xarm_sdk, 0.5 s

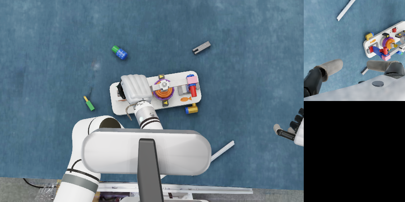R 257 -305 289, 10 42 -90, 14 89 44, 37, tips -2 91 129, -16 123 152, -14 79 81, -30 80 71, -46 83 61. L 381 98 94, 3 2 -100, 97 23 4, 34, tips 0 89 126, 20 121 148, 18 80 82, 34 81 71, 54 79 71. Camera 199 41 1120, 15 0 -99, 1 -100 0
right.set_servo_cartesian([256.8, -305.3, 289.5, 154.2, 1.6, 170.3])
right.set_gripper_position(322)
right.move_thumb(-2.2, 90.7, 129.1)
right.move_index(-15.8, 122.9, 152.1)
right.move_middle(-13.9, 79.2, 80.8)
right.move_ring(-30.3, 79.7, 70.6)
right.move_little(-45.9, 83.1, 61.0)
left.set_servo_cartesian([380.5, 97.7, 94.0, 177.9, -0.6, 103.3])
left.set_gripper_position(308)
left.move_thumb(0.2, 88.7, 126.5)
left.move_index(20.3, 120.8, 147.9)
left.move_middle(18.0, 79.6, 81.5)
left.move_ring(33.5, 80.8, 70.6)
left.move_little(54.3, 79.0, 70.8)

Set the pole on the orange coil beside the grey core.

right.set_servo_cartesian([256.7, -305.2, 289.5, 154.2, 1.6, 170.3])
right.set_gripper_position(345)
right.move_thumb(-2.2, 90.8, 129.0)
right.move_index(-15.8, 122.2, 151.9)
right.move_little(-45.9, 83.1, 61.1)
left.set_servo_cartesian([381.8, 95.5, 96.5, 178.0, -0.1, 102.8])
left.set_gripper_position(379)
